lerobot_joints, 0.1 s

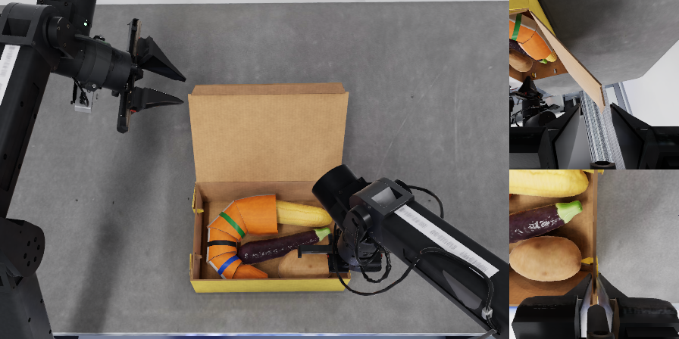R joints 35 89 62 -63 0 32, 210 -155 68, -1 0 -100, 3 -100 0, 5. L joints -7 118 128 -79 50 -99, 421 115 260, 11 -79 -61, 98 -3 22, 35. Camera -15 -15 848, 46 2 -89, 2 -100 -1
{"right_j1.pos": 34.6, "right_j2.pos": 89.4, "right_j3.pos": 61.6, "right_j4.pos": -63.0, "right_j5.pos": -0.5, "right_j6.pos": 32.3, "right_grip.pos": 5, "left_j1.pos": -6.7, "left_j2.pos": 118.4, "left_j3.pos": 127.7, "left_j4.pos": -78.9, "left_j5.pos": 50.0, "left_j6.pos": -98.6, "left_grip.pos": 40}

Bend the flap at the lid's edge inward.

{"right_j1.pos": 34.6, "right_j2.pos": 89.4, "right_j3.pos": 61.6, "right_j4.pos": -63.0, "right_j5.pos": -0.5, "right_j6.pos": 32.3, "right_grip.pos": 0, "left_j1.pos": -7.2, "left_j2.pos": 118.7, "left_j3.pos": 128.0, "left_j4.pos": -76.5, "left_j5.pos": 51.5, "left_j6.pos": -103.1, "left_grip.pos": 40}
